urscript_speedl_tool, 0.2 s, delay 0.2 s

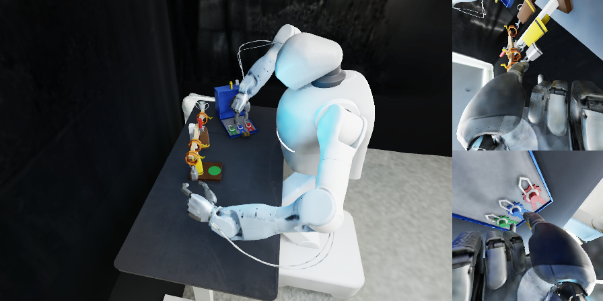R 89 918 1261, 7 98 -16, 92 -1 38, 30, tips -54 -74 198, -50 -110 198, -27 -76 98, -7 -80 92, 11 -87 83. L -126 806 681, -25 18 95, -97 0 -25, 38, tips -50 73 198, -49 120 198, -22 76 100, -3 78 94, 16 85 83. Camera 973, 0 67 74, 100 0 0

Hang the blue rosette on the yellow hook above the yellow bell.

speedl(in_tool([0.006, -0.003, 0.053, 0.00, 0.00, 0.00]), a=5) # right
rq_move(176) # right
set_thumb([0.000, 0.000, 0.000]) # right
set_index([0.000, 0.000, 0.000]) # right
set_middle([0.000, 0.000, 0.000]) # right
set_ring([0.000, 0.000, 0.000]) # right
set_little([0.000, 0.000, 0.000]) # right
speedl(in_tool([0.000, 0.000, 0.000, 0.00, 0.00, 0.00]), a=5) # left
rq_move(148) # left
set_thumb([0.000, 0.000, 0.000]) # left
set_index([0.000, 0.000, 0.000]) # left
set_middle([0.000, 0.000, 0.000]) # left
set_ring([0.000, 0.000, 0.000]) # left
set_little([0.000, 0.000, 0.000]) # left
